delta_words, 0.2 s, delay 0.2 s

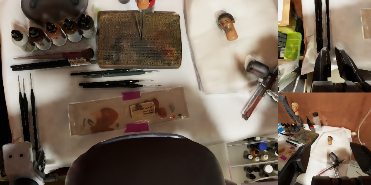R 281 521 109, -48 28 83, 87 8 48, 80. L -221 707 -12, -7 77 64, 99 -1 12, 14. Camera 719, 0 99 16, 100 0 0

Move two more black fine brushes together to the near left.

R right 0 L right 29 up 30 away 31 cw 19 open 10
